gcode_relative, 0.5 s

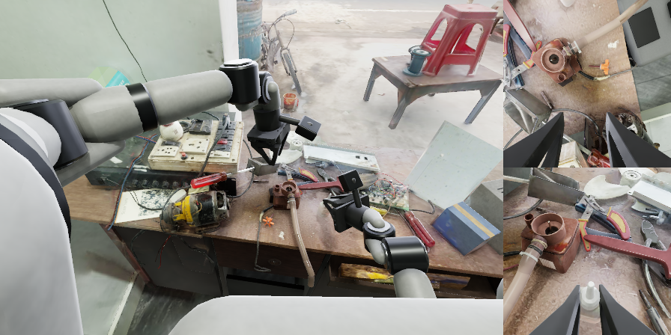R 480 -147 96, 78 39 -49, 45 -89 0, 16. L 509 10 233, -8 -19 -98, -91 42 -1, 35. Base. Camera 64 61 639, 71 0 -71, 1 -100 1

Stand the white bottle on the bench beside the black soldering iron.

T1 G91 G1 X-3.2 Y1.3 Z-6.3 A0.3 B0.3 C0.3 S10.7
T2 G91 G1 X-0.2 Y-3.4 Z-2.4 A1.4 B0.2 C-0.7 S36.0
